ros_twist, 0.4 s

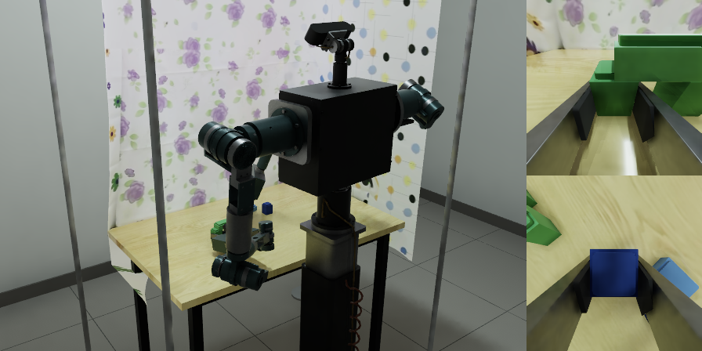R 522 -63 63, 23 29 -93, 80 -60 1, 31. L 457 112 18, 98 1 -22, 1 -100 0, 31. Camera -1036 1144 911, 72 -60 -34, -64 -77 0

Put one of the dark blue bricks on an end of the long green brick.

right_twist: {linear: {x: -0.067, y: 0.224, z: 0.116}, angular: {x: 0.02, y: -0.01, z: 0.84}}
right_gripper: {position: 0.000}
left_twist: {linear: {x: 0.000, y: 0.000, z: 0.000}, angular: {x: 0.00, y: 0.00, z: 0.00}}
left_gripper: {position: 0.000}
